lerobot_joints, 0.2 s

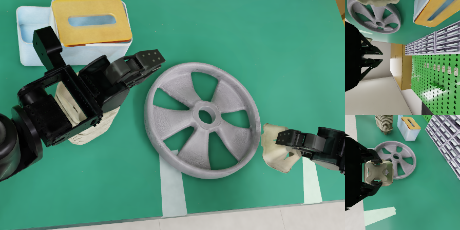R joints -125 -85 152 -108 -132 28 -22, 423 -372 143, 42 24 -87, -21 -91 -35, 62. L joints -26 28 -39 -89 129 26 4, 535 -36 263, 50 -86 0, 0 0 100, 14. Camera 149 203 887, 39 -35 -85, -13 -93 33
{"right_j1.pos": -125.1, "right_j2.pos": -84.7, "right_j3.pos": 151.7, "right_j4.pos": -107.6, "right_j5.pos": -131.8, "right_j6.pos": 28.1, "right_j7.pos": -22.3, "right_grip.pos": 60, "left_j1.pos": -25.8, "left_j2.pos": 28.0, "left_j3.pos": -39.1, "left_j4.pos": -88.9, "left_j5.pos": 129.4, "left_j6.pos": 26.3, "left_j7.pos": 4.3, "left_grip.pos": 14}

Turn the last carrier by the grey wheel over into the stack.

{"right_j1.pos": -120.8, "right_j2.pos": -82.9, "right_j3.pos": 148.2, "right_j4.pos": -108.1, "right_j5.pos": -139.1, "right_j6.pos": 23.8, "right_j7.pos": -11.8, "right_grip.pos": 45, "left_j1.pos": -27.4, "left_j2.pos": 27.9, "left_j3.pos": -39.6, "left_j4.pos": -86.7, "left_j5.pos": 130.0, "left_j6.pos": 28.8, "left_j7.pos": 3.6, "left_grip.pos": 13}
